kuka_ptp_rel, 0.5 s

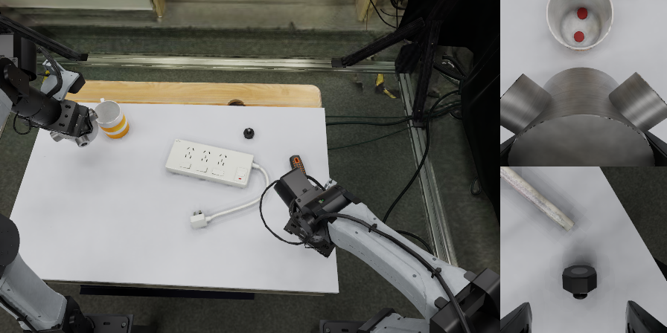R joints 36 85 53 -56 9 70, 215 -184 66, 13 -10 -99, -55 -83 1, 60. L joints 8 109 105 -70 6 21, 419 354 175, 27 -7 -96, -22 -97 0, 72. Camera 15 -43 832, 43 0 -90, 3 -100 1

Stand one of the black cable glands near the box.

R: PTP_REL {A1 -0.09, A2 2.10, A3 -3.74, A4 5.89, A5 0.07, A6 -0.01}
R: GRIP(51.5)
L: PTP_REL {A1 0.06, A2 -0.07, A3 -0.04, A4 -0.03, A5 0.15, A6 0.07}
L: GRIP(55.0)
